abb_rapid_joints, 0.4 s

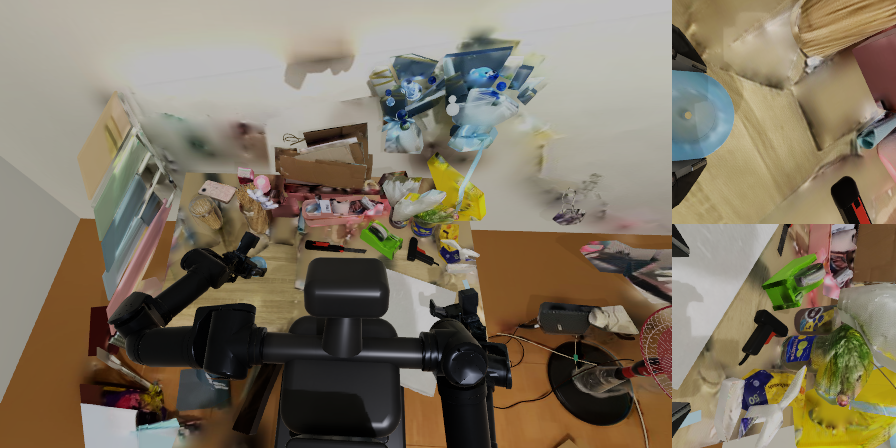R joints 56 -9 -25 -136 -11 24 26, 251 -335 141, 80 20 -57, 24 -97 0, 107. L joints -4 64 -34 -104 53 43 -3, 378 335 40, 40 -24 -89, -52 -85 0, 72. Camera -130 -4 1318, 48 3 -88, 4 -100 -2
T_ROB_R: MoveAbsJ [55.9,-9.1,-24.6,-135.8,-10.7,24.1,26.4], vmax, fine, tool0;
T_ROB_R: g_MoveTo 106.6;
T_ROB_L: MoveAbsJ [-3.9,64.3,-33.8,-104.4,53.0,43.1,-2.6], vmax, fine, tool0;
T_ROB_L: g_MoveTo 72.3;

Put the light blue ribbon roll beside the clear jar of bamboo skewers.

T_ROB_L: MoveAbsJ [-17.9,48.4,-38.2,-98.6,44.5,55.0,-4.3], vmax, fine, tool0;
T_ROB_L: g_MoveTo 32.5;
